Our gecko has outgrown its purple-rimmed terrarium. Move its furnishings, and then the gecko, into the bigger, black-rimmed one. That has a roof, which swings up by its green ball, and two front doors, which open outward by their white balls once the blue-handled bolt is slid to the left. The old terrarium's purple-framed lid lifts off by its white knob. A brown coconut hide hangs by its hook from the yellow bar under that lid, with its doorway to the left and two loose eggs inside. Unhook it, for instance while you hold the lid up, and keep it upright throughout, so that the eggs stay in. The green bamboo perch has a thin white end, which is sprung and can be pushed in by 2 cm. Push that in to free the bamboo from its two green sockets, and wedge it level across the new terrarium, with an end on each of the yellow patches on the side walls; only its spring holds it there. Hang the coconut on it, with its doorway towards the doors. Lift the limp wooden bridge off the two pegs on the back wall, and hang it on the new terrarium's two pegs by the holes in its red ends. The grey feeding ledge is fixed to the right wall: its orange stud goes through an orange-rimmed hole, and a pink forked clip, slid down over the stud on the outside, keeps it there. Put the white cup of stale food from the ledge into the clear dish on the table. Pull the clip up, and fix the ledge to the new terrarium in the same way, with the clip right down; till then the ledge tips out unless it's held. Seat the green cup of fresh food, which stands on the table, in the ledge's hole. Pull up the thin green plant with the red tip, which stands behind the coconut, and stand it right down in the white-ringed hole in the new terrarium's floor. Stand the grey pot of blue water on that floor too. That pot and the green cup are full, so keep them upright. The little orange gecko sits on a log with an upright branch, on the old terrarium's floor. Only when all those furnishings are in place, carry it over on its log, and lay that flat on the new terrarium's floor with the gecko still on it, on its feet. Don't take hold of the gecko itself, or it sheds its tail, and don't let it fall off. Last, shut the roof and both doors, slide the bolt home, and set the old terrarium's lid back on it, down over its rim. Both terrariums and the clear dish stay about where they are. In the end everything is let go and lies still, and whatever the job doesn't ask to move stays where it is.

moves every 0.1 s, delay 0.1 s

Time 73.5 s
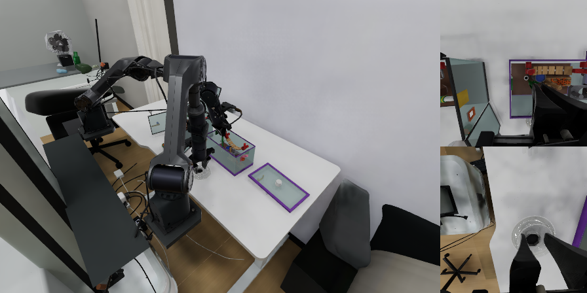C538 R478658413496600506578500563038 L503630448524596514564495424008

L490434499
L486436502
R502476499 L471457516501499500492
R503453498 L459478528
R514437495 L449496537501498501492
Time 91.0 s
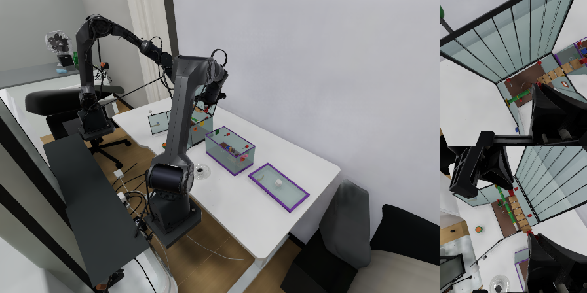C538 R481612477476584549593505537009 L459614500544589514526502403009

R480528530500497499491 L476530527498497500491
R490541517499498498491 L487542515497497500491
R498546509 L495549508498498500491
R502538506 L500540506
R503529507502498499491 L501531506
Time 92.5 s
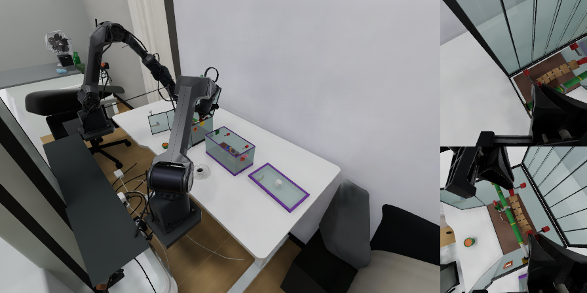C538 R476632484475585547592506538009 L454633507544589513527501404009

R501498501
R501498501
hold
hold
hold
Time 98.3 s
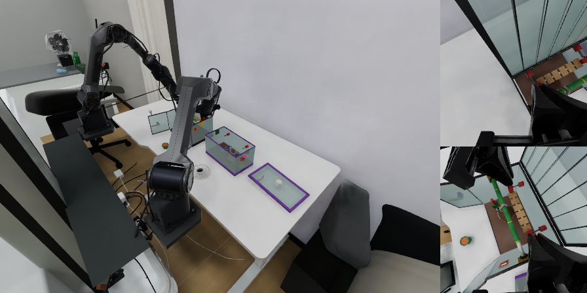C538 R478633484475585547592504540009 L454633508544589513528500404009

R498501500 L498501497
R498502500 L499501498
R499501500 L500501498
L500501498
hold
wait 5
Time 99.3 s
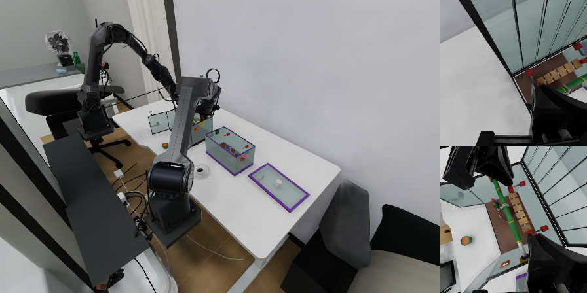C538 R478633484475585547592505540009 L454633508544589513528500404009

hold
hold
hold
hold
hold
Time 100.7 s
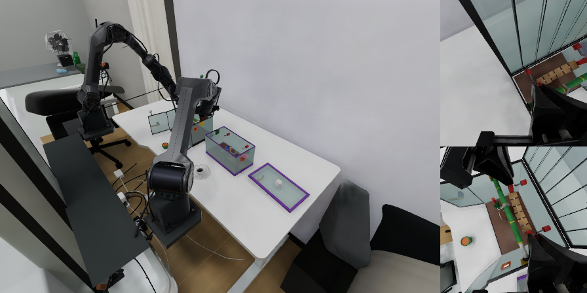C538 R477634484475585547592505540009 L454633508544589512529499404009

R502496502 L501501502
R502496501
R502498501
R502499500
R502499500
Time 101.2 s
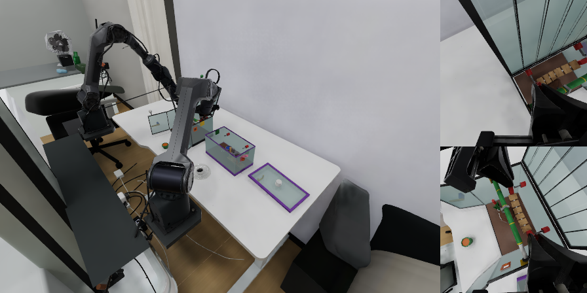C538 R477633485475585547592505540009 L454633508544589512528500404009

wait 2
R501500501 L501499502
R502499502 L502499503
R503500502 L502500503
R503501502 L502500502
R503502501 L501501501
R502502500
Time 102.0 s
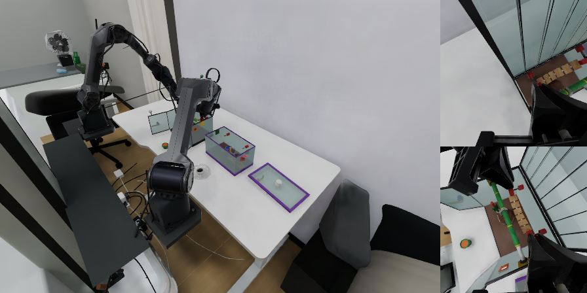C538 R478632486475584548592505539009 L455633509544589513528500404010

R502502499
R502503499
R502503499
R502502499
R502503499
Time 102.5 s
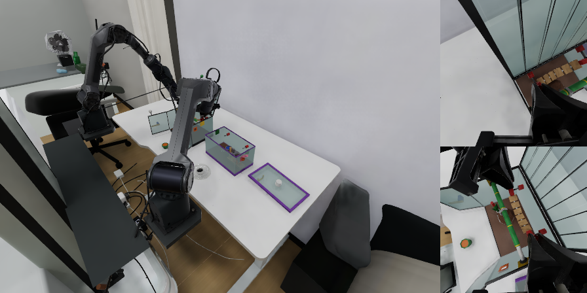C538 R478633486475584547592505540009 L455633510544589513528500404010

R501502499
hold
hold
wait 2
R502500502 L502499502
R503500504 L504499504
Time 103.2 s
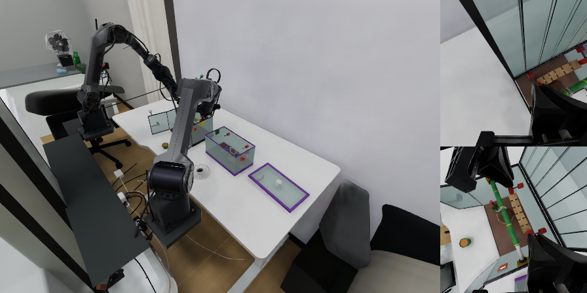C538 R478633486475585547592505540009 L455633510544589513528500404010

R505499506 L506499505
R506499506 L506500505
R504500505 L505502503
R501501503 L503503500
R499502502 L502502499
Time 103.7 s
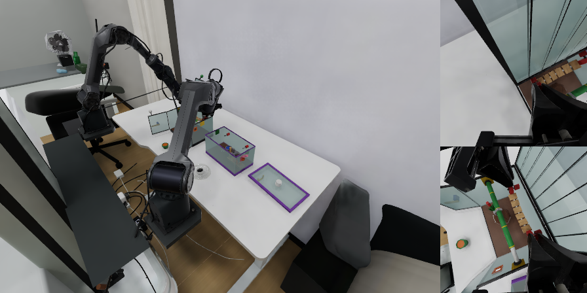C538 R480633488475585547592505540009 L457634511543589513529500404010

R498501501 L502501499
R498501501
R498500501
R498500501
hold
R499500501500500500514
R500500501500500500510
R500500501500500500507
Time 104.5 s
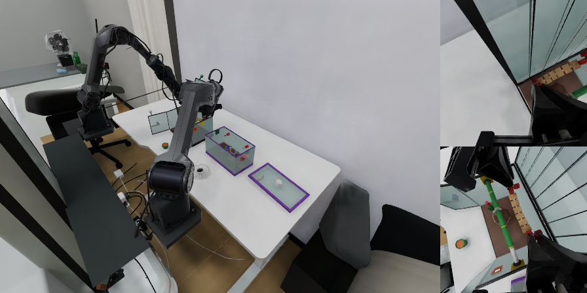C538 R480634488475585547591505540019 L457634512543589513529500404010

hold
hold
hold
R498485497 L500500500501501500514
R496472493 L500500500501501500510
R494457479500503501500 L500500500500501500507
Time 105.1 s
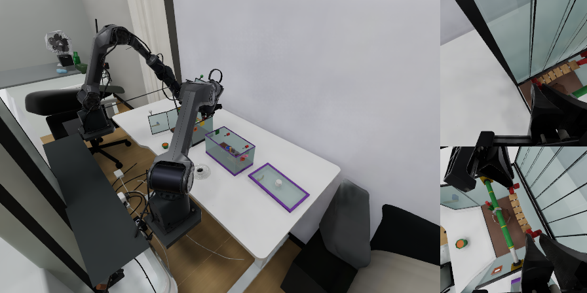C538 R480632487475585546592506540019 L457634512544589513529500404019

R492448468500506502500 L500501499
R508461457499517505500
R526475453499527509500
R540489450498535512500 L497487498
R550494448498539513500 L494473496
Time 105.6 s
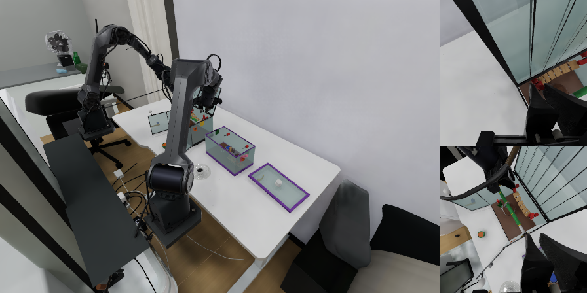C538 R484618469479586547597514518019 L458634512544589513529500404019

R552494449498540512500 L488458486499498500500
R551493448498540512500 L482450477499497501500
R550493447497540512500 L499466461496493502500
R550494446497540513500 L519484451494490502500
R545496449496540516504 L534498445492487502507
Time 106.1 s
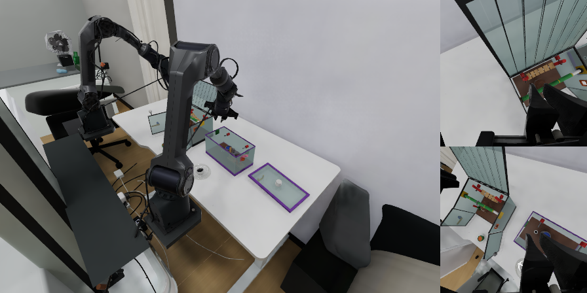C538 R502617449490586550591529469019 L457619504544589514532499405019

R540498453495540519500 L539501446492486502507
R532501458493539523500 L542500449493485501508
R525503461492537527500 L543501450494485501505
R518505463492535530500 L542501451494485501506
R515505466492533531500 L542501451494484502505
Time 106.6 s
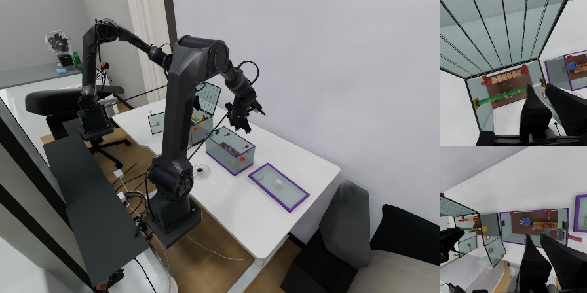C538 R518617429491588546544545422022 L476619479539591512550490414031

R513506470492533532500 L542501452493484502506
R512507472492533532500 L542501451494484502500
R512507474493533532500 L541501451494485502506
R512506474493533532500 L541501451494485502505
R512506475493533532500 L540506454494483502506
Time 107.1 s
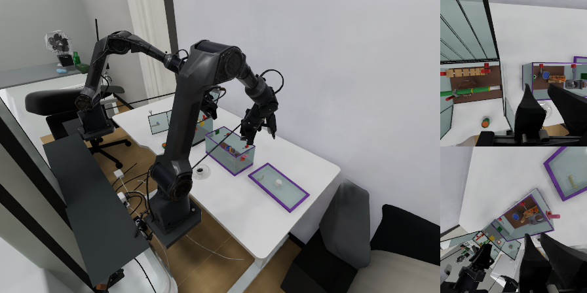C538 R524619417474586545485542410022 L495620457535593511566484427041

R512506475493532532500 L540511457494481501500
R511507475493532533500 L533524470495479501500
R511508475493533533500 L527536483496478500500
R506521484495526526500 L517532495497482500500
R502533493497518519500 L510523501499486500500
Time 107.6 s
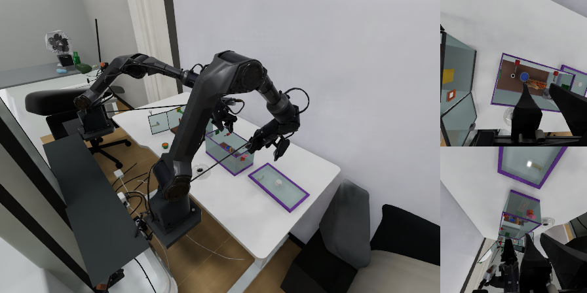C538 R530623407461577551434515426022 L509631443531594512583479448044

R499531499499510511500 L505509503500492500500
R498524500500507507500 L503500503501496500500
R501513500500504502500 L501496502
R501507499 L500497502
R500504499 L500498502
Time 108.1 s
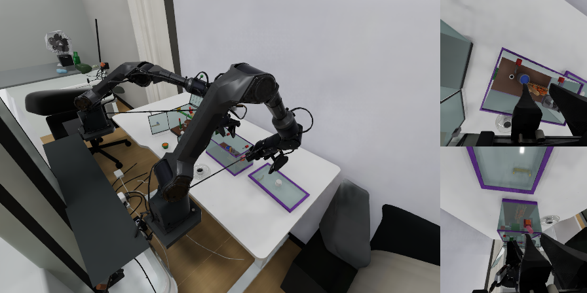C538 R529631407458574553427508432022 L511633443530594513586479453044

R499503499 L500498502
R499503499 L500498503
R499503499 L500499502
R499502499
R499502499
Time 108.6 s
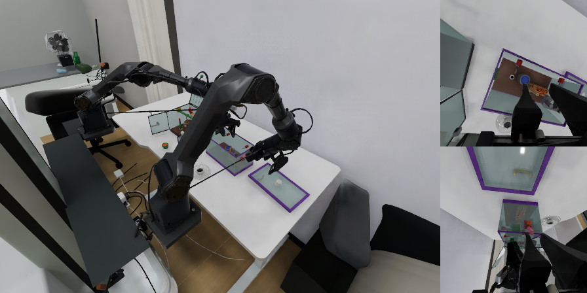C538 R529632407459574554427508433022 L511633444530594515586480454044

hold
hold
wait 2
L500519500500496505500
L501538500499492510500
L499545500499493510500
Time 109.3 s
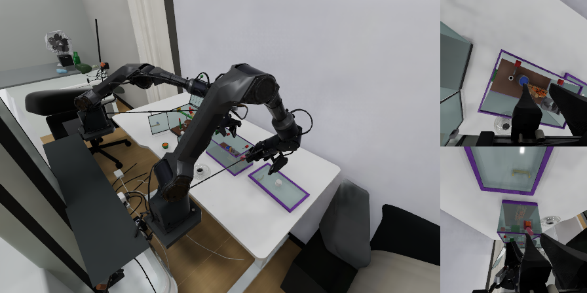C538 R529632407458574554426508433022 L513637444528595516588481457044

L495543499499495508500
L497532498499498504500
L501523497
L501515497
L501510497
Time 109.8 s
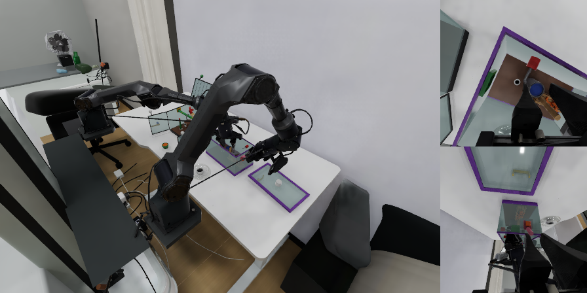C538 R529632407458574554426507433022 L511651444520596517591488460044

L500505497
L500502498
L499501498
L499501498
L499501498
L499501498
L499501498
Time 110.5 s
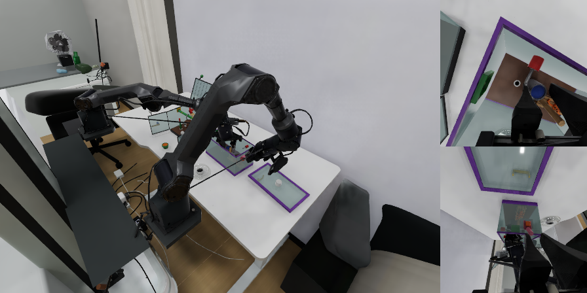C538 R529632407458574554426507433022 L512652444520596517591488460044

hold
hold
L501498499
L502497500
L502497500
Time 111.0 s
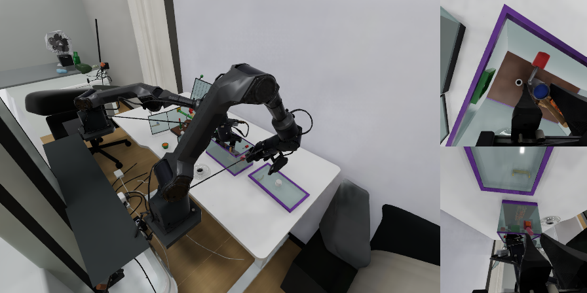C538 R529632407458574554426507433022 L511653444519597517591489460044

L502497500
L501498500
hold
hold
hold
hold
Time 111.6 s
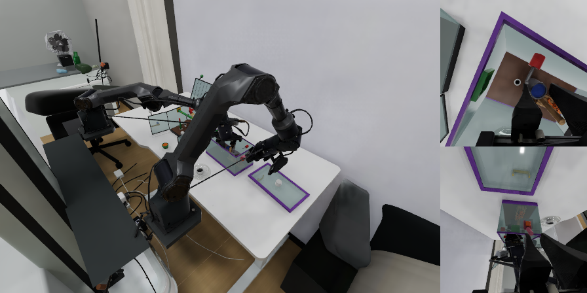C538 R529632407458574554426507433022 L511652444520597516591488460044

hold
hold
hold
hold
L501499500500500499479
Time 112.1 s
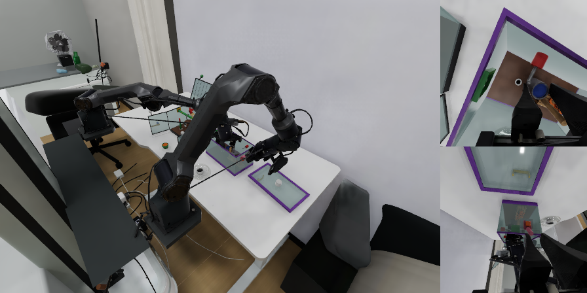C538 R529632407458574554426507433022 L511652444519597517591489460044

L501500500500500500479
L501500500500500500489
L500500500500500500491
L498502500500500501491
L498502500500500501491
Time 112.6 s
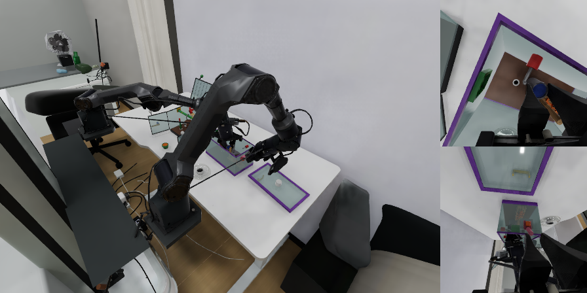C538 R529632407458574554426507433022 L511652444520597516591488461033

L499489500
L499478500
L499460500500505500490
L498446500500509500490
L496437501500518500490
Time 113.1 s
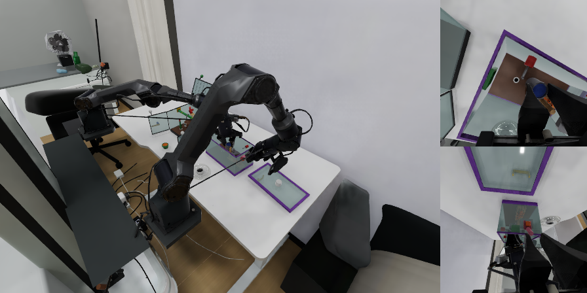C538 R529632407458574554426507433022 L511642444521597516590488458033

L493434503501524500490
L482440511501527500490
L473448517501527500490
L460469528501516500490
L452487533500507499490
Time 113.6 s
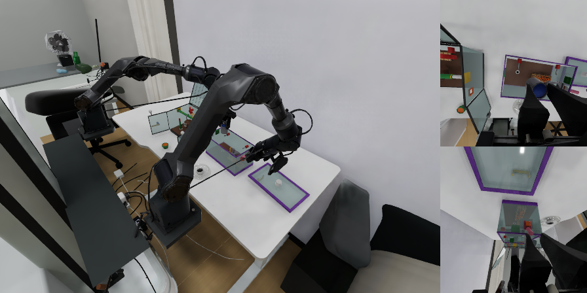C538 R529632407458574554426507433022 L502619447522597508571490430033

L446499536500500498490
L445502536500498498490
L445501536500497497490
L445500536500497497490
L445500536500497497490
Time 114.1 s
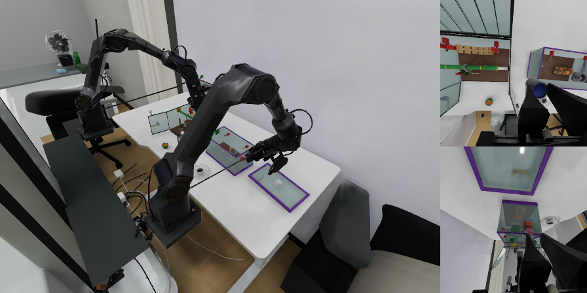C538 R529632407458574554426507433022 L477619461521597509574490433033

L445500535500497498490
L444500535500497498490
L444501535501497498490
L446509535501494498490
L450517535501492498490
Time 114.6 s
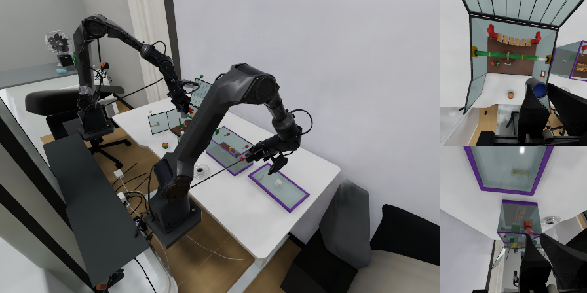C538 R529632407458574554426507433022 L453619475521597510577490437033

L468536529500487498490
L484552524500483498490
L498557517500486498490
L503556513500490498490
L505547510501495498490
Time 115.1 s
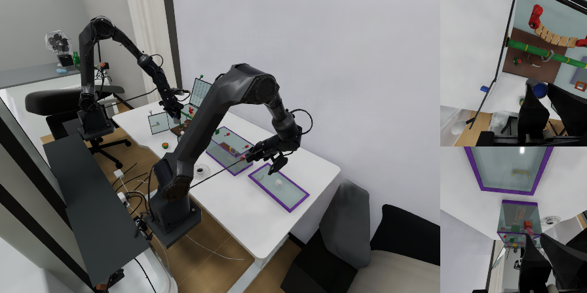C538 R529632407458574554426507433022 L445637484520597513587489452033

L506541508501497498490
L505529506
L504520506
L504509505
L504504504
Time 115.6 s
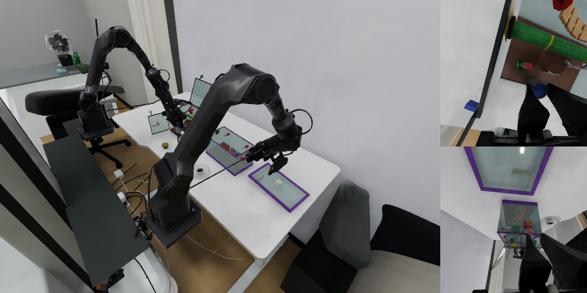C538 R529632407458574554426507433022 L445649485520597515588489453033

L503502503
L502502503
L502502502
L502502502
L501502502
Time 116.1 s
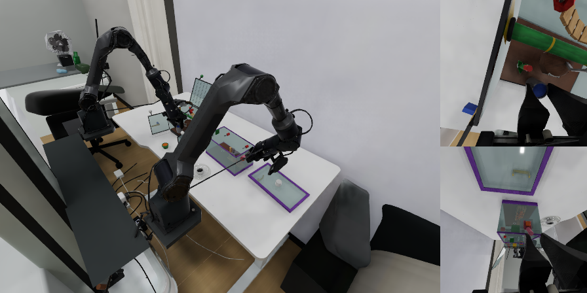C538 R529632407458574554426507433022 L446649486520597515588489454033

hold
hold
hold
hold
L501503501
L502507503
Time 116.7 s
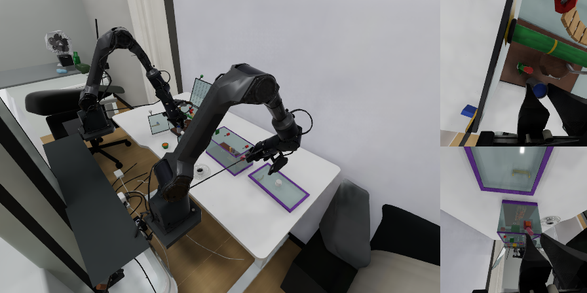C538 R529632407458574554426507433022 L446650486521597515588488454033

L502508503
L502507502
L501505501
L501503501
L500501501500500500514
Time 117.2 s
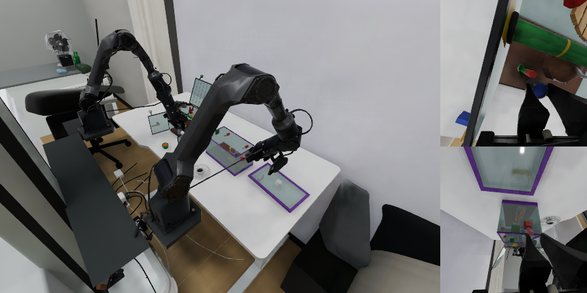C538 R529632407458574554426507433022 L447652487521597515588488454033

L500500500500500500509
hold
hold
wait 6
L498477498
L495453496501500500500
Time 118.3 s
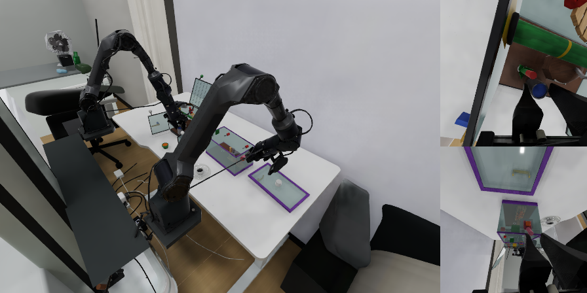C538 R529632407459574554426507433022 L447651487522597515588487454042

L498436492503508501492
L500433486504516502492
L514441475505528501486
L528448469507536500489
L542466460506535498493
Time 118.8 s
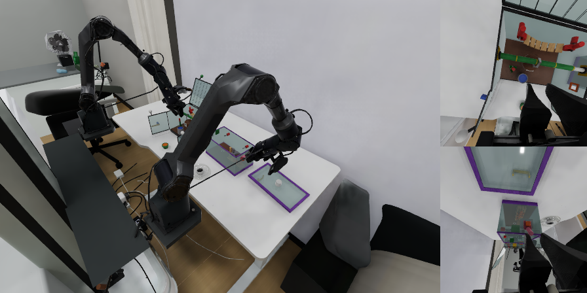C538 R529632407459574554426507433022 L451626482526595515574491434025

L549482454505530497500
L552493451503526496500
L553499450502524497500
L553501450502524498500
L553501449503524497500
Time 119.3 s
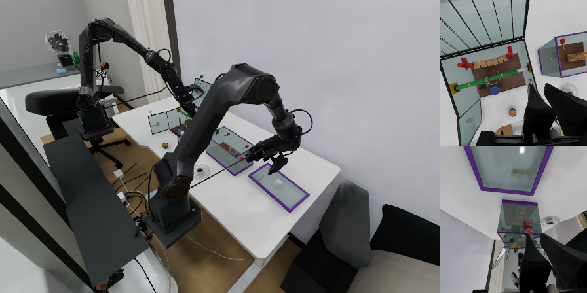C538 R529632407459574554426507433022 L473622464536593508542491410024

L552500449503524497500
L552500450503523497500
L552500450503523497500
L552500449503524497500
L550503449502523498500
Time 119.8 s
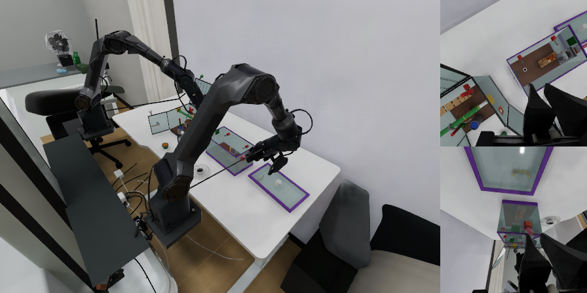C538 R529632407459574554426507433022 L497623445543590499511494401024

L549506449502521498500
L540517454501514499500
L531526459501508500500
L519524470500504501500
L511518480
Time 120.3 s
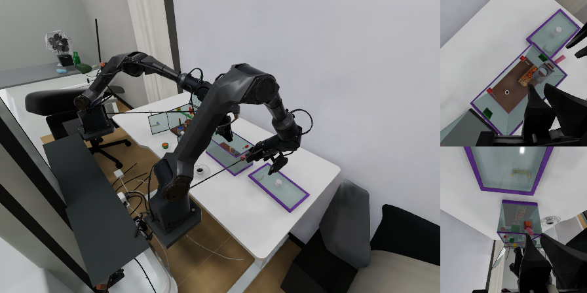C538 R529632407459574554426507433022 L513631427544590492491495401024

L505507490
L503500495
L501497497
L500497497
L500498497
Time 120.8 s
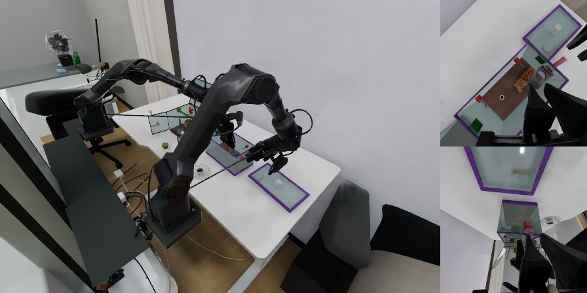C538 R529632407459574554426507433022 L515633426543590491491495401024

L500497497
L499498497
L499499498
hold
hold
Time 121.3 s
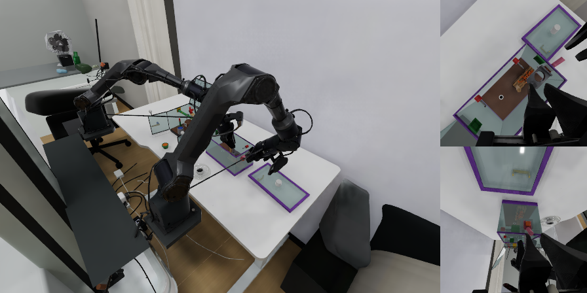C538 R529632407459574554426507433022 L515633425543590492491495401024

hold
R497505504 L502508499
R495509508499501500500 L503516498
R493512510 L503519498
R491513511 L503518499
R492510509 L504511499
R494507507 L505505500
R497504504 L505502500
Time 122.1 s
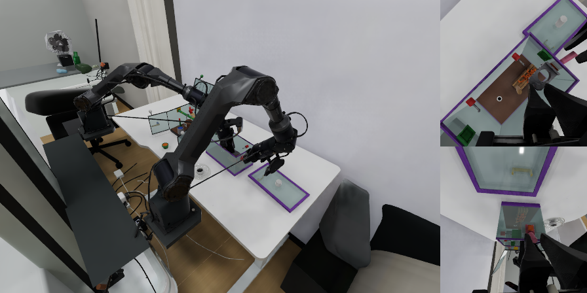C538 R527636410459574554425506434022 L514640424542591492491495401024

R498502503 L505500500
R498501502 L504500500
R498500502 L504500500
R498500502 L503500500
R498500502 L503500500
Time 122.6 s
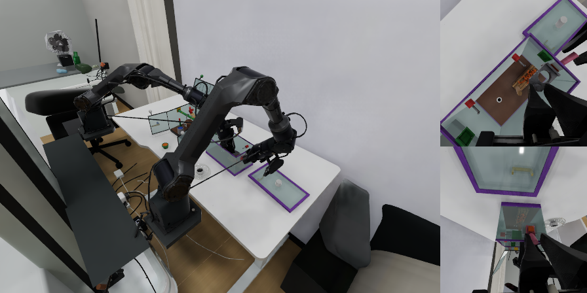C538 R527637410459574554425506434022 L515640424542590492491495401024

R498500502
R498500501
hold
hold
hold
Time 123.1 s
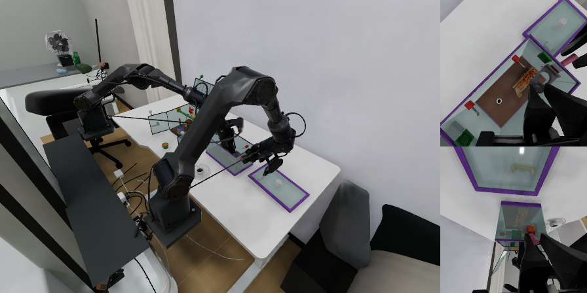C538 R526637410459574553426507434022 L515640424543590492491495401024

hold
R501500500500500499477 L500500500501500500476
R500500500500500499477 L500500500501500500476
R500499500500500499490 L500500500501500500490
R500499500500500500492 L499500499500500500491
R500499500500500500492 L499500500500499500491
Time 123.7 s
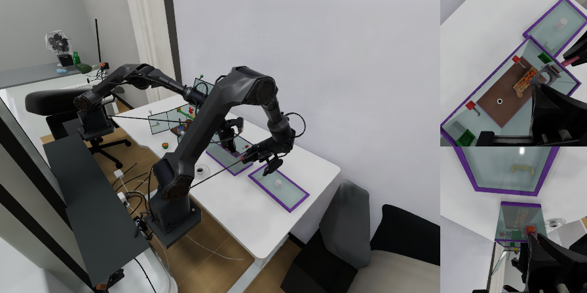C538 R526637410459574553425507434009 L515640424543590492490496401009

R501499500500500500492 L499500500500500500491
R500495500 L500500499501500501491
R500490500 L501498499502500502491
R500486500 L501498499502500503491
R500484500 L500499499502500502491
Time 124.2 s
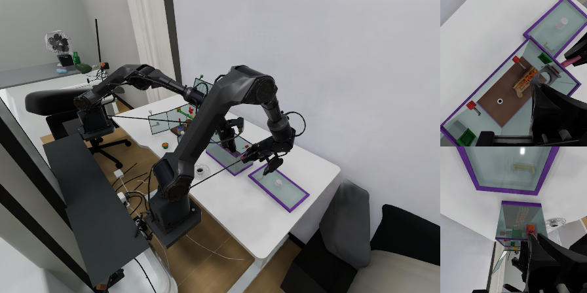C538 R527636410460575553425508434009 L516639424542591494491497400009

R500482500
R500480499
R503479496
R505478491
R504484492 L501498501503502503491
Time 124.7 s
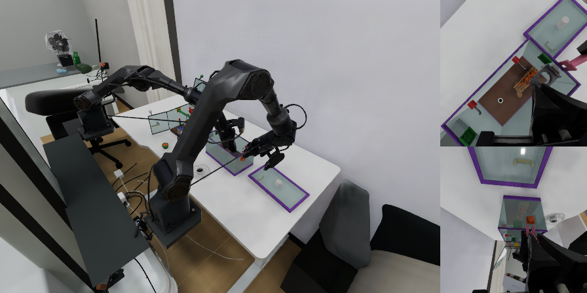C538 R527629410460574553425507434009 L516639424542591495491498400009

R505489495 L502496502505504504491
R504493498 L502495503507506505491
R504494499 L503494504508507505491
R504495499 L503494504508508505491
R504495499 L503494504508507505491
